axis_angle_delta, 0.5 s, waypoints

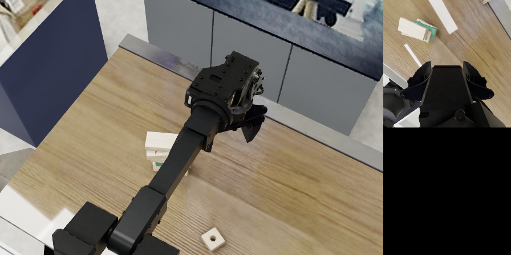R 355 5 171, -3 4 -100, 71 -70 -5, 56. Camera 7 -125 841, 44 24 -87, 47 -88 0

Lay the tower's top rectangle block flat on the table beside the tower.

position: -1.1 1.5 -2.7; rotation: -0.03 -0.05 1.00 34.0
